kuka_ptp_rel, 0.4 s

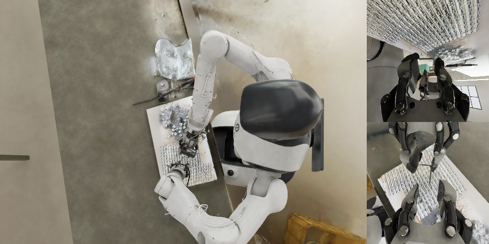R joints 28 -74 -42 -115 15 12 -3, 334 129 154, 22 79 -57, 97 -26 0, 39. L joints 127 57 -107 -107 -140 41 -17, 341 183 147, -16 -39 -91, 93 -38 0, 29. Camera 326 157 1356, 3 -16 -99, -99 -12 -1

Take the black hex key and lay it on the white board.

R: PTP_REL {A1 -1.51, A2 -2.00, A3 0.51, A4 1.99, A5 0.29, A6 0.46, A7 -0.09}
R: GRIP(39.6)
L: GRIP(21.8)
